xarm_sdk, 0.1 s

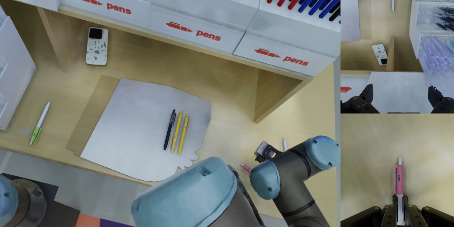R 223 -384 16, 0 0 -100, 88 -48 0, 9. L 382 348 423, 48 -1 -88, 4 100 0, 87. Camera 0 0 866, 40 -7 -91, 17 -97 15
right.set_servo_cartesian([223.0, -384.0, 15.7, -179.9, -0.1, 61.4])
right.set_gripper_position(90)
left.set_servo_cartesian([381.8, 347.7, 423.2, 179.7, 28.8, 177.8])
left.set_gripper_position(849)

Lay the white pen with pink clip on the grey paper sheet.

right.set_servo_cartesian([222.9, -383.7, 28.0, -179.8, -0.2, 61.4])
right.set_gripper_position(0)
